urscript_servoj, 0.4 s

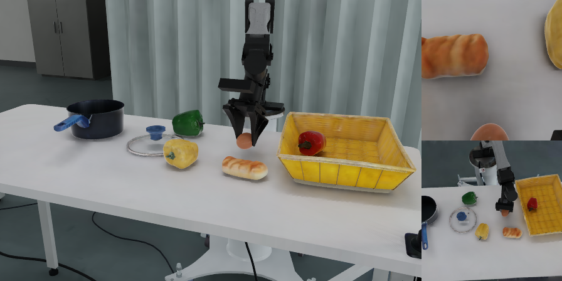R joints 10 127 102 -34 11 23, 513 73 41, 53 -10 -84, -26 -96 -5, 41. Camera 1599 301 441, -90 -27 -34, -29 96 0
servoj([0.1703, 2.2233, 1.7865, -0.5962, 0.1898, 0.3985])
rq_move(115)

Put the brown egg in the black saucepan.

servoj([0.1684, 2.1771, 1.8031, -0.6330, 0.1808, 0.3913])
rq_move(135)
